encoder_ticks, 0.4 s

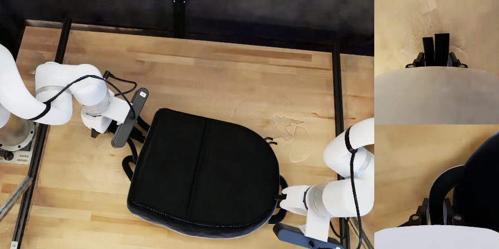R joints 39 -17 -4 13 -33 23 -18, -163 -272 53, 6 24 -97, 16 96 25, 24. L joints 19 -16 -13 15 -8 31 30, 38 255 48, 0 1 -100, 95 -30 0, 40. Camera -317 9 1091, 33 1 -94, 7 -100 2
2490,1853,2003,2193,1675,2308,1849,24,2262,1861,1900,2223,1962,2406,2395,40

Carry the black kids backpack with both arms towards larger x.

2526,1676,1953,2187,1747,2459,1734,14,2285,1760,1941,2266,1978,2546,2441,0
